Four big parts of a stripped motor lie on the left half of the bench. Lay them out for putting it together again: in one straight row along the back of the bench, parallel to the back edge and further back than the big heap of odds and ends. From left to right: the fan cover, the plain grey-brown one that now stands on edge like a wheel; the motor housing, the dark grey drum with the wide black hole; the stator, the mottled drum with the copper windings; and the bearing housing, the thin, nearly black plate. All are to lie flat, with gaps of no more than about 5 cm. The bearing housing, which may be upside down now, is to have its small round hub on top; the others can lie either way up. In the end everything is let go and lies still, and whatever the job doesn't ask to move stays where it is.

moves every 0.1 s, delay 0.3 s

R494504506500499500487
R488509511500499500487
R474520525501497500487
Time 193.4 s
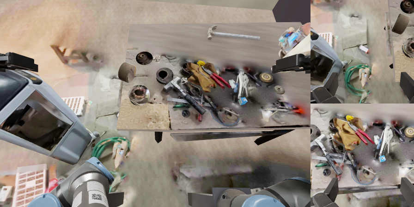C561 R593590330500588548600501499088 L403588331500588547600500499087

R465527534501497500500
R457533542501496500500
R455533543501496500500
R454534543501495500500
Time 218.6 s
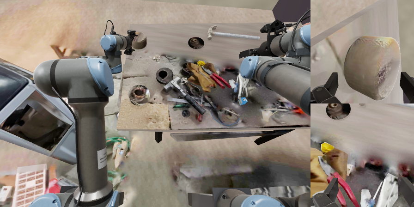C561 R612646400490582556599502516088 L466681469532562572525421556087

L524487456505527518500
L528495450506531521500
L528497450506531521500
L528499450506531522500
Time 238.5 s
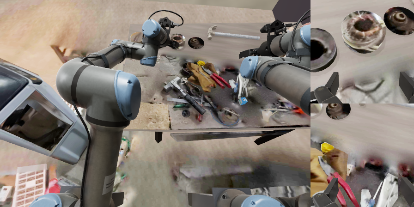C561 R612646400490582556599502516088 L519670447535577552588491454085

L474479448491506496500
L481485461493505498500
L487489473496504498500
L495496488
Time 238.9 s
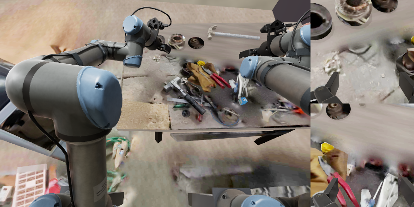C561 R612646400490582556599502516088 L508662426544581539583480448085

L498499495
hold
hold
hold
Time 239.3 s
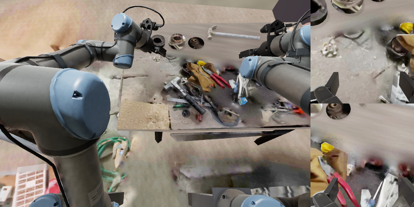C561 R612646400490582556599502516088 L504658417547582533580476446085

hold
hold
hold
hold
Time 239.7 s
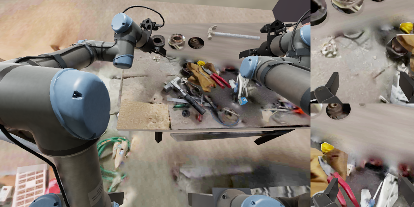C561 R612646400490582556599502516088 L504658417547582533580476446085

hold
hold
hold
hold
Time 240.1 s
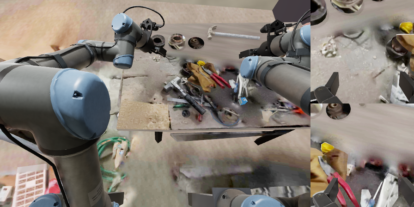C561 R612646400490582556599502516088 L504658417547582533580476446085

hold
hold
hold
hold
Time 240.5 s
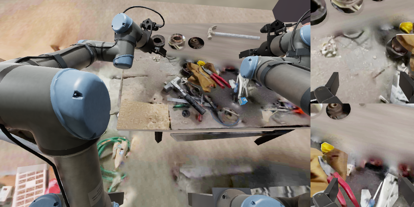C561 R612646400490582556599502516088 L504658417547582533580476446085

done
